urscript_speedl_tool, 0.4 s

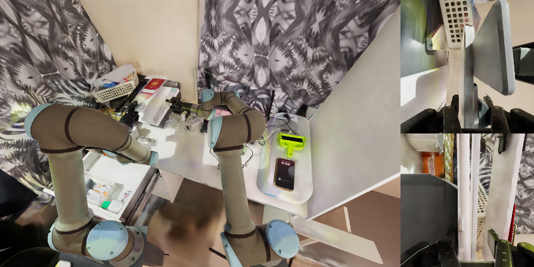R -205 755 869, -94 2 34, -2 -100 1, 50. L -354 665 748, 14 1 99, -6 -100 2, 38. Camera 919, 1 77 63, 100 -1 0

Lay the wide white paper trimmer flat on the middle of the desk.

speedl(in_tool([0.000, 0.000, 0.000, 0.00, 0.00, 0.00]), a=5) # right
rq_move(230) # right
speedl(in_tool([0.000, 0.000, 0.000, 0.00, 0.00, 0.00]), a=5) # left
rq_move(255) # left
